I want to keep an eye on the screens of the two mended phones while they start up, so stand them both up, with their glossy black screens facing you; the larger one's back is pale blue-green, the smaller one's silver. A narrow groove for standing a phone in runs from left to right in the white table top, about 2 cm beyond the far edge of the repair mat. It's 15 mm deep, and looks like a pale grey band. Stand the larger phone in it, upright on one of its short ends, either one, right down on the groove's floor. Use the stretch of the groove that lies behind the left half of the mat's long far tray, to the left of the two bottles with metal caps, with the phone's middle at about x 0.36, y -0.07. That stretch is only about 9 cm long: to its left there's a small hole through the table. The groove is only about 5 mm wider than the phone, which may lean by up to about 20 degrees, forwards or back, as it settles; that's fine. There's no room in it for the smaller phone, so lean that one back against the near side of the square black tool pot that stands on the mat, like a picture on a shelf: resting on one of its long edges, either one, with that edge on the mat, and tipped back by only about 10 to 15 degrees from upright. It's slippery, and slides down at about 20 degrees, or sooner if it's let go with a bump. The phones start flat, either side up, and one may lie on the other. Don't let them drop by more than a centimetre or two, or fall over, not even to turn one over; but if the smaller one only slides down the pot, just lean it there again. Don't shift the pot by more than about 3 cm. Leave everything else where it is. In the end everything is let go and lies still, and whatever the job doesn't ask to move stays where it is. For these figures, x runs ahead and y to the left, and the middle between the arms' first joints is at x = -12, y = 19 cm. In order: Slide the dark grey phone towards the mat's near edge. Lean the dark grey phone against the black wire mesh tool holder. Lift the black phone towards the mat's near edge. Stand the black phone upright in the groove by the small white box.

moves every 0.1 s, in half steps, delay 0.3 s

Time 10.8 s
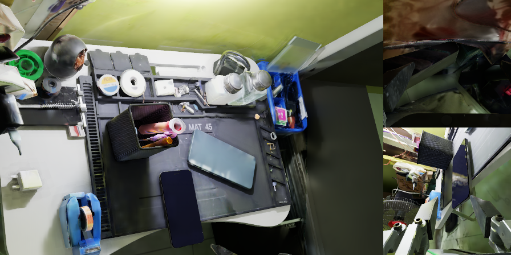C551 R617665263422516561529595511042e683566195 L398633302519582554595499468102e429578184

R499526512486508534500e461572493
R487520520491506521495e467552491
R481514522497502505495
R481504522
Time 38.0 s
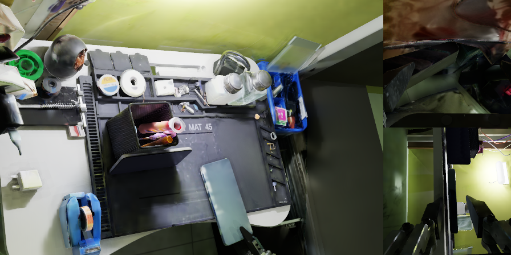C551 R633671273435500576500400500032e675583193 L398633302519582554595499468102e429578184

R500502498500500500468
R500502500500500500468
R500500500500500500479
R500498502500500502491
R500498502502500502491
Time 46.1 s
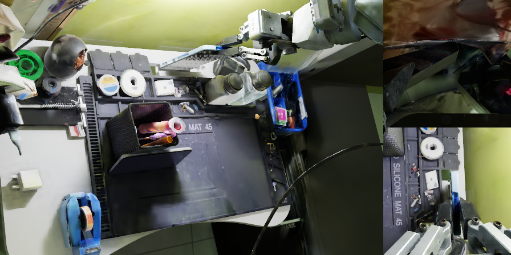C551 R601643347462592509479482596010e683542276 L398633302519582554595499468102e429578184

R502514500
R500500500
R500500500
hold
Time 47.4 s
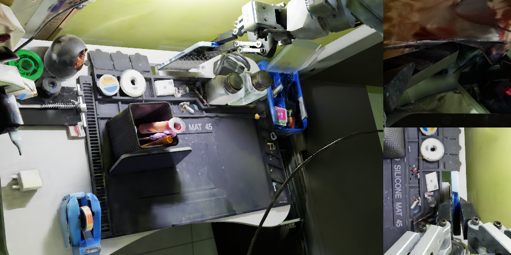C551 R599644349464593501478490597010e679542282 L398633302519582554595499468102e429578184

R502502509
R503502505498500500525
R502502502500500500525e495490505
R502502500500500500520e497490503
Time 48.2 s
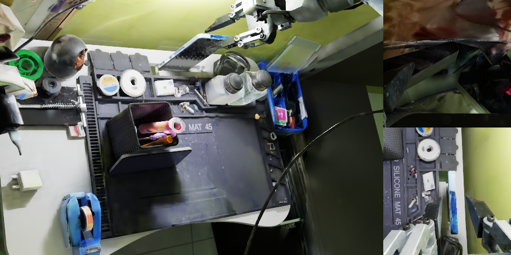C551 R599644353465593496478496597033e674541288 L398633302519582554595499468102e429578184

R503478495508500502500
R502454492516500503500
R504430482521500505508
R506418475527498508508
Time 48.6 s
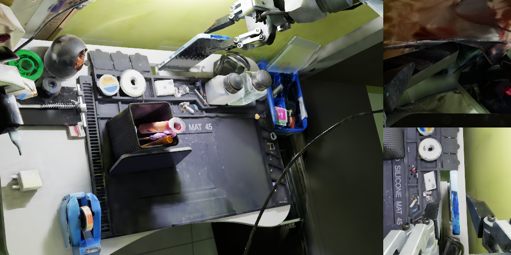C551 R599644352465594496478496597033e675541286 L398633302519582554595499468102e429578184

R514418464517498506534
R520426457504498501530
R511454478502500500521
R501482496502500500506
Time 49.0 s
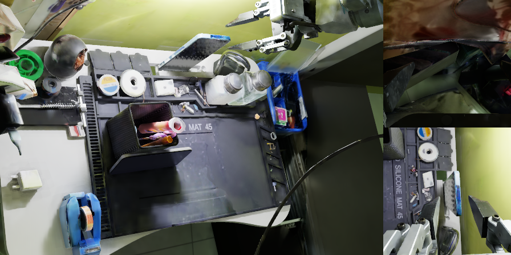C551 R602631349462592510479481596044e684539273 L398633302519582554595499468102e429578184

hold
hold
hold
hold
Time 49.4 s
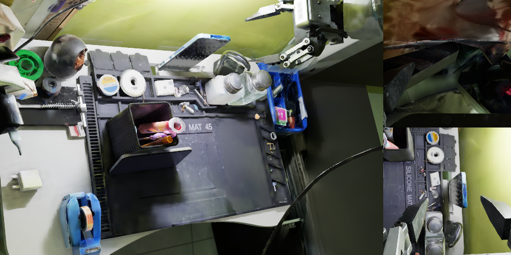C551 R604623344462592510478480596069e688538266 L398633302519582554595499468102e429578184

hold
hold
hold
hold
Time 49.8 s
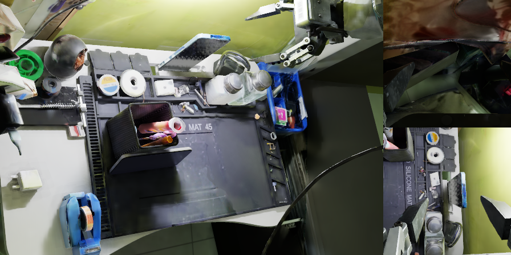C551 R604623345462592510478480596069e688538266 L398633302519582554595499468102e429578184

hold
hold
hold
hold
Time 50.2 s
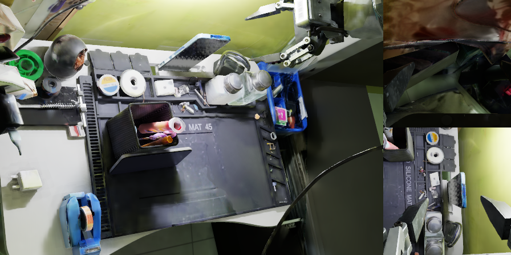C551 R604623345462592511478480596069e688538266 L398633302519582554595499468102e429578184

hold
hold
hold
hold
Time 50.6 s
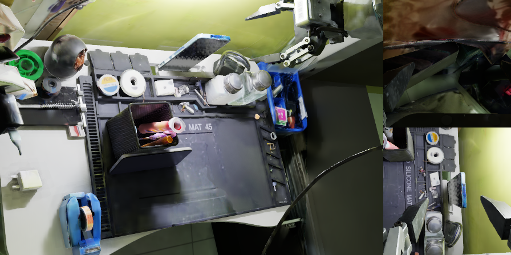C551 R604623345462592510478480596069e688538266 L398633302519582554595499468102e429578184

done
